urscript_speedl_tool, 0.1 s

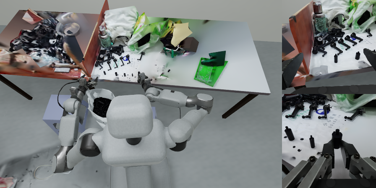R -34 1080 788, -30 38 87, 94 -6 35, 16. L -397 960 688, 21 24 95, 98 0 -22, 100. Camera 1136, -2 88 48, 100 2 0

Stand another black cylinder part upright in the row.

speedl(in_tool([-0.094, -0.023, 0.033, 0.05, 0.01, 0.03]), a=5) # right
rq_move(255) # right
speedl(in_tool([0.000, 0.000, 0.000, 0.00, 0.00, 0.00]), a=5) # left
rq_move(0) # left
